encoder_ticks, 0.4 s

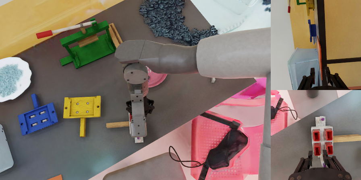R joints 108 24 -128 -92 22 -22 62, 340 -85 86, -26 7 -96, 26 97 0, 24. L joints 67 33 21 -94 55 20 74, 107 289 7, 100 2 -1, -1 0 -100, 24. Camera 168 -52 855, 32 -5 -95, -32 -95 -6
3274,2324,590,1003,2299,1796,2753,24,2806,2426,2292,975,2672,2277,2893,24

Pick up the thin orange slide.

3274,2324,590,1003,2299,1796,2753,23,2779,2402,2263,976,2692,2262,2850,24
